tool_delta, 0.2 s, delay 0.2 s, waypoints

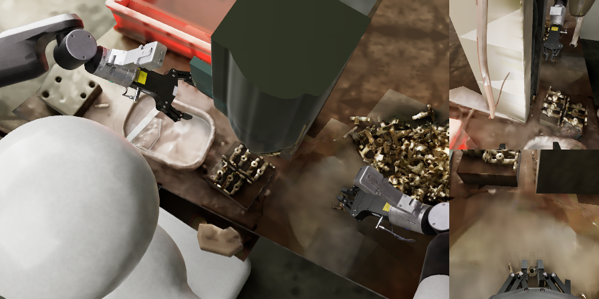R 270 1134 191, -59 73 35, 52 1 85, 13. L -75 1017 378, 80 57 -17, -21 1 -98, 68. Camera 1167, 0 97 25, 100 0 0

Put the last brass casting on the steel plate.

R577456531485505515487 L500500500500500500501
